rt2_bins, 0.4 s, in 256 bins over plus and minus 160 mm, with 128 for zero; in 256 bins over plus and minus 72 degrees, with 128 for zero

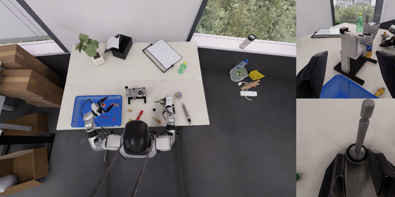R 351 -205 9, 84 4 -54, 5 -100 0, 25. L 258 216 195, 68 -73 -5, -73 -68 -1, 61. Camera 19 -43 1053, 30 0 -95, 3 -100 1

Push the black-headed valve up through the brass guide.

0 127 128 147 128 128 128 217 128 128 128 128 128 128 71
